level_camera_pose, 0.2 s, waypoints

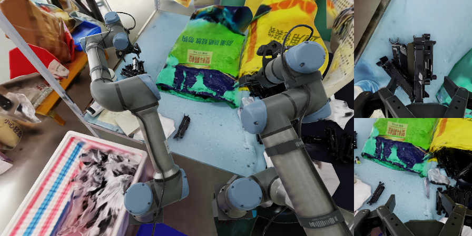R 293 591 507, -4 87 49, 100 1 6, 88. L -307 872 963, 11 99 11, 97 -13 21, 87. Camera 1013, -2 86 51, 100 2 0
R573648377496587549600501506088 L423718491511599511597487521087

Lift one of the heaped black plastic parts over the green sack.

L423720493513598514596484521087
